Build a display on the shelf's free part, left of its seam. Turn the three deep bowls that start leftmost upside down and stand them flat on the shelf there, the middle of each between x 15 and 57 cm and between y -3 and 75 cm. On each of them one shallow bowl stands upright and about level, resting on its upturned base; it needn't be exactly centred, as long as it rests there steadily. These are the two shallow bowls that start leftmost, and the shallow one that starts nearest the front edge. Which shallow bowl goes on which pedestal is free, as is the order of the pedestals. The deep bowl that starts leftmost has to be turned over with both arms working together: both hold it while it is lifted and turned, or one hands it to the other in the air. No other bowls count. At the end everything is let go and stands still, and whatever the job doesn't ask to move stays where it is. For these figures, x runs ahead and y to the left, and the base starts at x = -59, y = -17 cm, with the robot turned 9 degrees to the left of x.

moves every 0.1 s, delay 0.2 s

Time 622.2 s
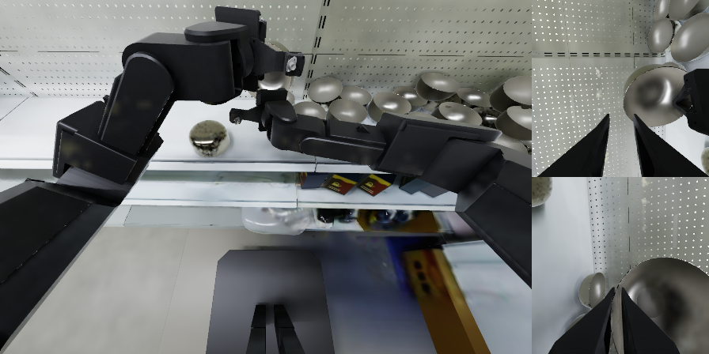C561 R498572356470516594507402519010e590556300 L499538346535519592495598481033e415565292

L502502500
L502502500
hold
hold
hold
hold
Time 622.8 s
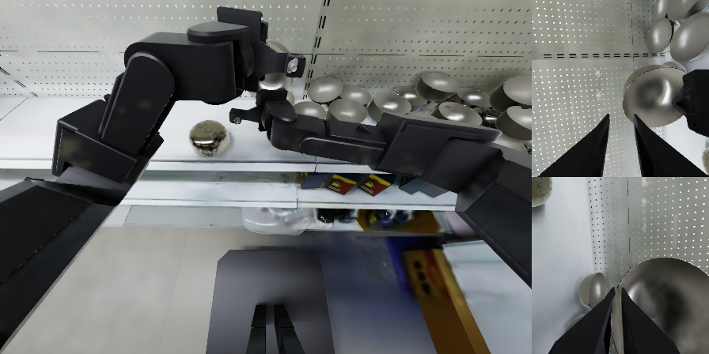C561 R498572356470516594507402519010e590556300 L500539346535520592493598481033e415565293

hold
L502504508
L505507515499500500500
L506508520
L508505518
L508504515
L507504512
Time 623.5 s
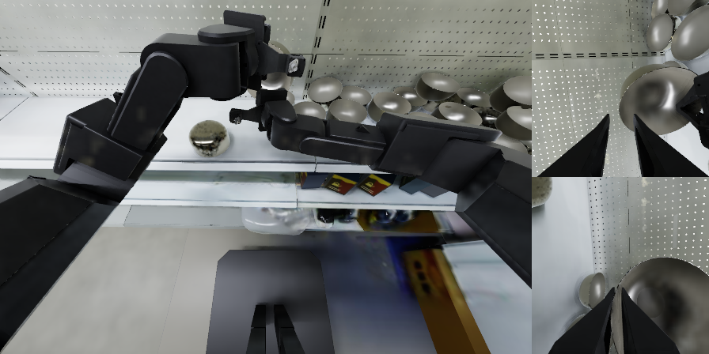C561 R498572356470516594507402519010e590556300 L501541351535521591492598481033e416564293

L506502509499499500500
L505501505
L505500504
L505501505
L505500507
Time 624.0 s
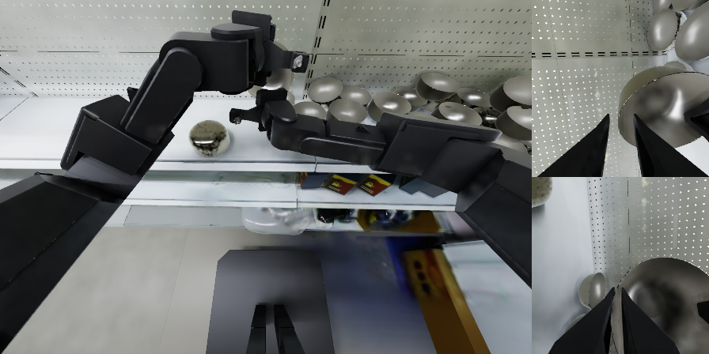C561 R498572356470516594507402519010e590556300 L503543356534522592492598480033e419564295

L506500507
L505499505
L503500502500500499466
L503498500501501499466
L503498499501501499481
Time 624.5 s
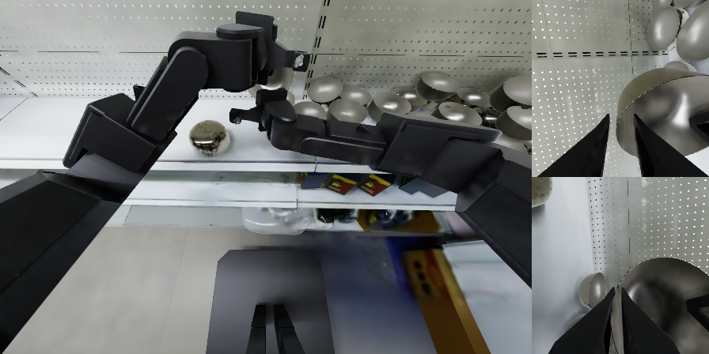C561 R498572356470516594507402519010e590556300 L504544359534522592492597479026e420563296

L502500499
L502500499
L502500499
hold
hold
L502499499
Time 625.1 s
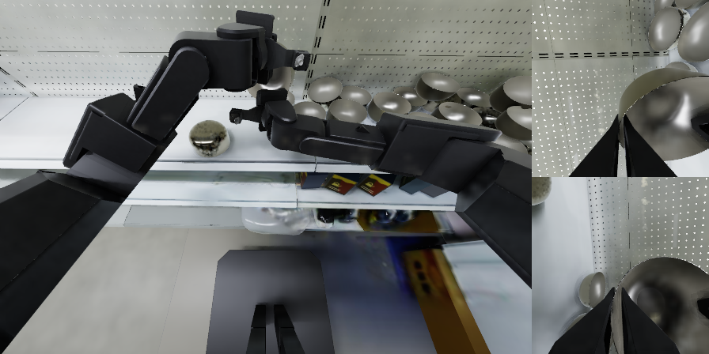C561 R498572356470516594507402519010e590556300 L504543359534521592492598480005e420563296

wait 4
R500500500500500500519
R500500500500500500519
R500500500500500500516
L496501501
L495501501
L495501502
L496500501
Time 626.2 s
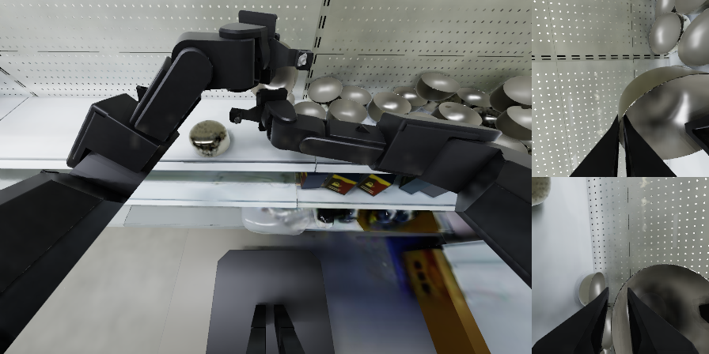C561 R498572356470516594507402518026e590556300 L506543359535521591493598480005e421564296

L496500501
L496500501
R502498491 L497500501
R505496482 L497500501
R511496471
R521501467
R520505473
R523507481
R531507488
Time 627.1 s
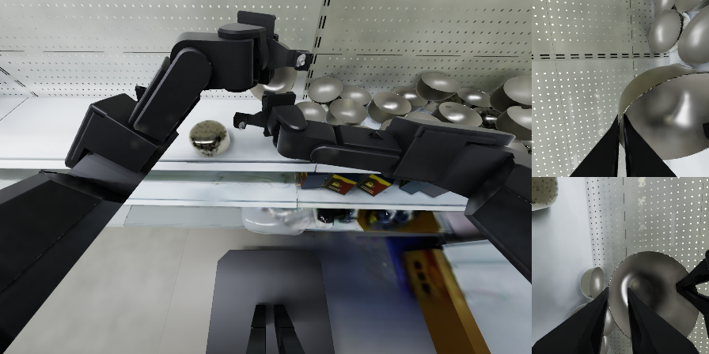C561 R503569348471514595508402517027e595556298 L505543359535521591493598480004e420564296

R537509491
R538509498
R538509505e531496478
R547510512499503498500e534493475
R538509512498505498500
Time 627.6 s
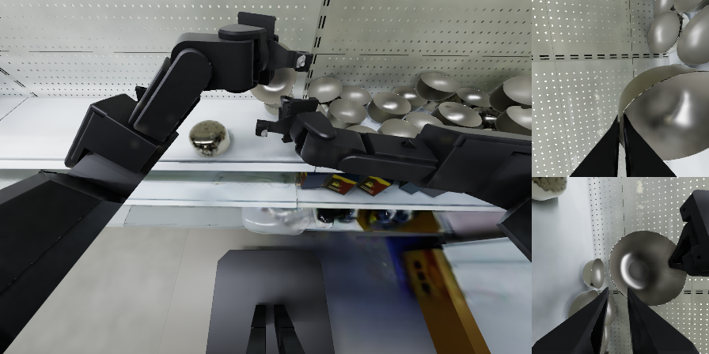C561 R513569343466513593508402517027e607554291 L505544359535521591493598480004e420563296

R531506512498503498500
R530502513
R547503519500504499500
R538503517500505498500
R533503515499504499500 L498502498502499500496
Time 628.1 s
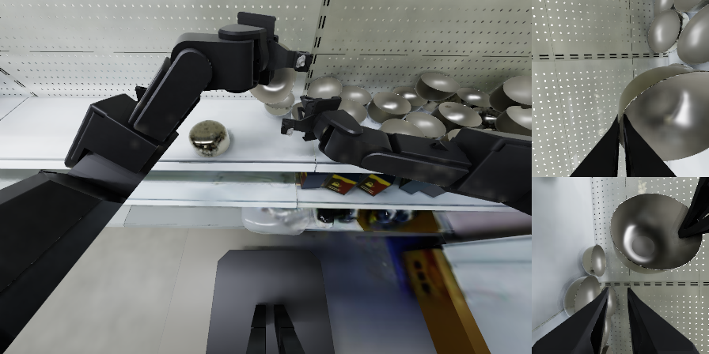C561 R528571347466514593508402518027e618551283 L505544359535521591492598480004e420564296

R532501515 L497505496504498499496
R547501520500504498500 L498509492505498499496
R549503520496505500500 L497517485510497499496
R542502519493505502500e516490483 L497522479515497498496
R530500514490505504500e510493489 L497533473513497498496
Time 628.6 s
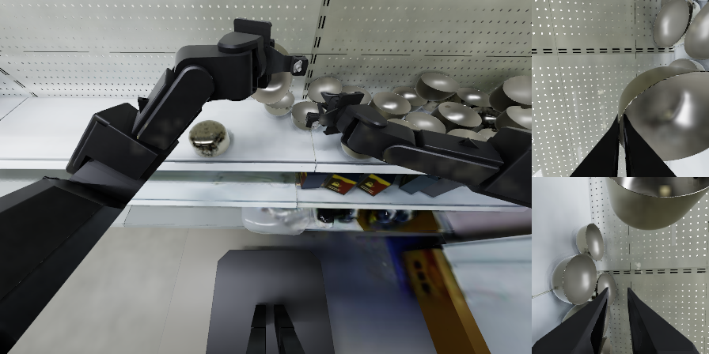C561 R542573353467516593509402520027e626546276 L502544359530512595496599489004e419567293

R522503510486506507500 L496534474513496499496
R515507505485505507500 L497528475515497498496
R514503507485505507500 L497529476515497498496
R515499508486505507500 L495534479513495499496
R517499509487506507500 L494538482512494499496
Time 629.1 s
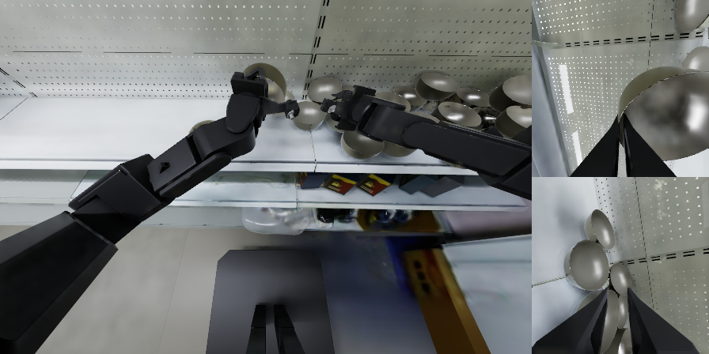C561 R550577356468536588521413544027e630543273 L498553348520479596501598521004e415581279

R518502508486506507500 L493537483512494499496
R517502508485506507500 L493537483512494499496
R518501509486506507500 L494536483513494499496
R517501509486506507500 L496535485512495499496
R517503509485506507500 L500534490508496499496
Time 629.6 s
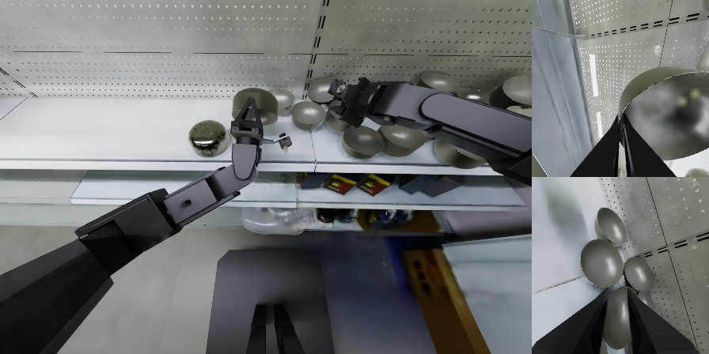C561 R552580357465555576536433565027e630540273 L492565338507450586502587550004e416590268

R515502509486505507500 L505530493505498499496
R513499509492504504500 L507519496
R510499509493504504500 L508516499500500500496
R506501506490504506500e498503503 L508514499
R507500507491504504500e497503503 L510515500
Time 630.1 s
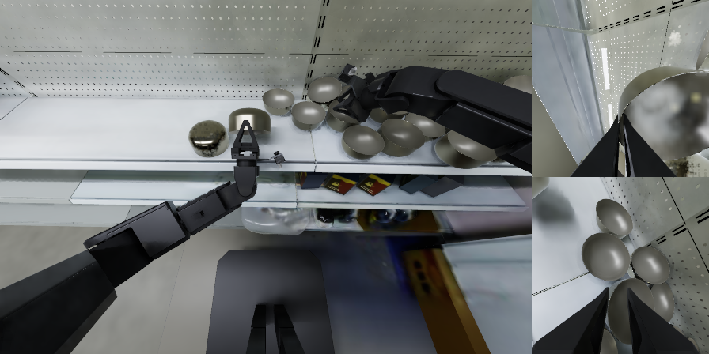C561 R557582358462568563547456576027e630538274 L488576334501439579499579561004e418594263

R508502507489504506500 L509513499
R509507504486503507500 L509511498
R510505507491504505500 L510508497
R510501509491505505500 L511505497
R508501506487504507500 L511502496
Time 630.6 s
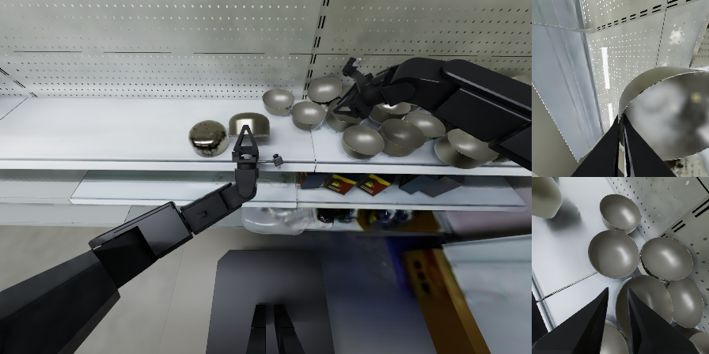C561 R558585358456575549553478582027e629539276 L488581335500438579499579562004e419595263

R508499509493503504500 L511501496
R509499509495504503500 L511501496
R508501505493503503500 L510501496
R505499505496502502500 L507501497
R504497505 L503501498
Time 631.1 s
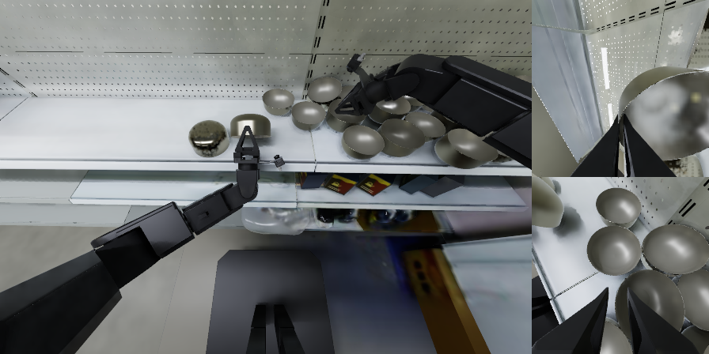C561 R559587359451579538557496582027e627539278 L489582335500439579500579561004e420595263

R503497503 L502501499
R503497503
R503497503
R503497503
R503498502
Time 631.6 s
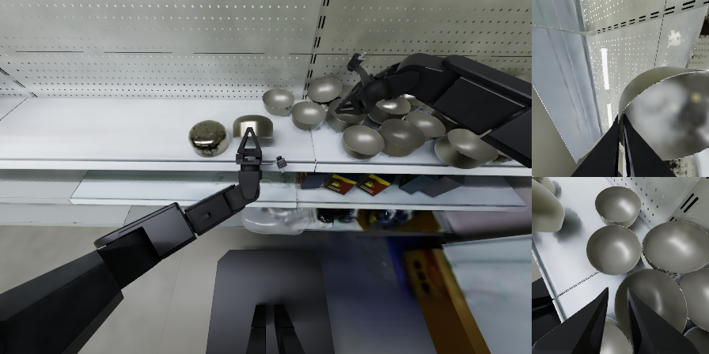C561 R560587359451579537558498581027e627539278 L490582334501439579501579561004e421596263

R502499501
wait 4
R501508499 L500499499496500500514
R501516498 L500499498493500500508
R502530496 L498497496487501498518
R501543493 L497496495483501499511
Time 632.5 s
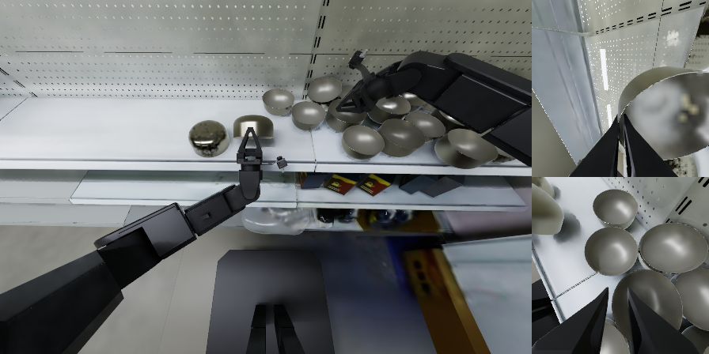C561 R560586361450578538559498581027e627539278 L491582335501441581500581559009e421596263

R500545491496500499500 L494491496484501499521
R497536491496500500500 L493490500484501499515
R497520495 L494490504484500499521
R499513495 L491488507484499499514
R498510495 L491489510484500499520
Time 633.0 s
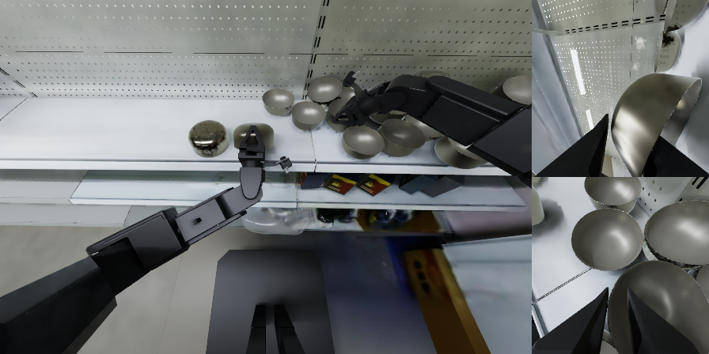C561 R561598360450578539560498580027e626543278 L493584335502471596500596529039e419596260

R498510495 L492487513485500499514
R498510495 L491488517486499500520
R498509495 L492491519486499499514
R497508496499499499473 L495494520486499499516
R498504497500499499473 L498495520485499498510
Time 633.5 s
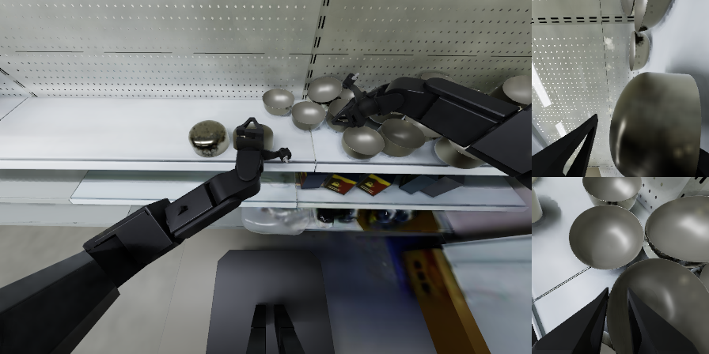C561 R561599360451578538560498580027e626544278 L492587339502506600499600494071e418594263

R498501499500500500486 L498498520485499498522
R500500499500500500492 L496502521485498499517
R500500495500500500491 L495510520484498500510
R500500491500500500491 L495513520483498500500
R500489491 L494511512486498500500
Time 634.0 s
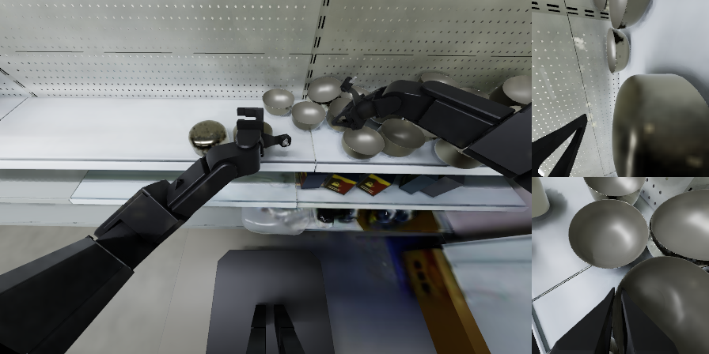C561 R561601359451579538560498580009e625544278 L492591346503537593499593463099e422592270

R501478492 L494507506490498500500
R501464497 L496504492495499499500
R499453501504499500491 L497499485
R498449507507499500491e507489495 L498499482499500499500
R495453507511498499491e506492495 L498498477
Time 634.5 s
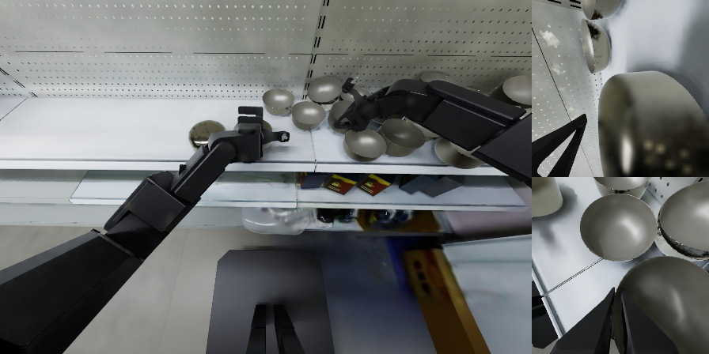C561 R561598355453581534559501580009e627543276 L491597348500554584499584446099e425592272

R493462504513498498491 L497496473
R491471500515497495491 L498494466501502498500
R491472501517496493491 L497493465502503499500e494512473
R489474500517495494491 L495484470507506500500e487506477
R488475500518496494491 L494476476510507498500
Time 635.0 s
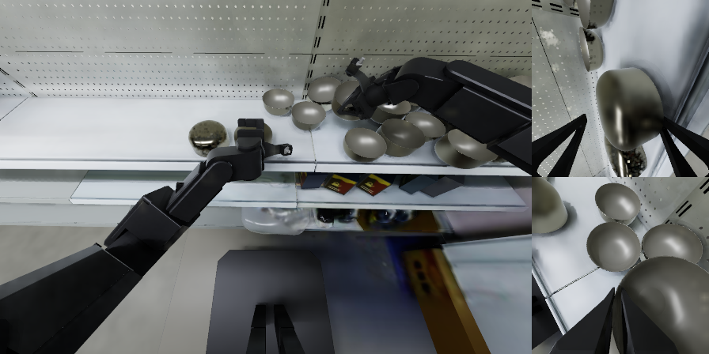C561 R560586356458578546557483580009e629541275 L492597335502554584500584446099e424596265

R489478499517496494491 L493468485512509499460
R489481497516495494491 L495465491513510500460
R491485496513496494491 L498464500510509501460
R491488495511497495491 L500460510509506500469
R492489496510497496491 L501461514507505499485
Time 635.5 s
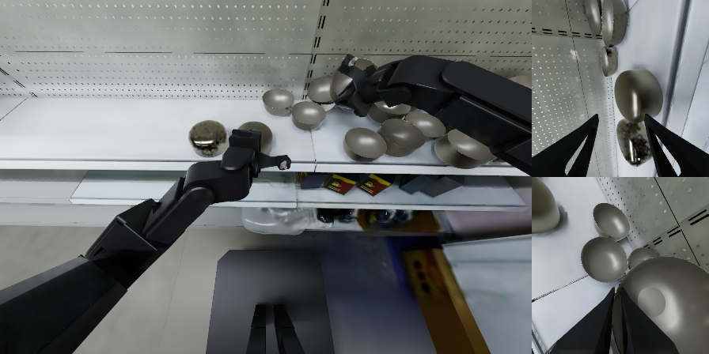C561 R555578358465567565548454574009e629541274 L492586326515540590496592460057e418596260

R492490495509497496491 L500464514505504500500
R492490496510497495491 L500462516505503499500
R491489496510497496491 L502458519506503498500
R492491496506498498491e500505498 L502471513504502499500
R491492496507497498491e498506500 L502473512503502499500
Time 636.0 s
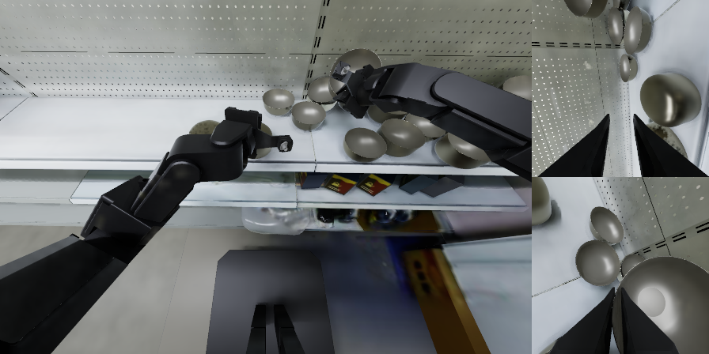C561 R553575358469559575541437566009e629542274 L495570332523532592493595469033e417589271

R487488499510497497491 L503471515503503499500
R483484498511497497491 L503460521505503498500
R485487497507497499491 L500472515503501499500
R478493495506496498491 L500475514503501499500
R471494497509497496491 L504473514502504499500
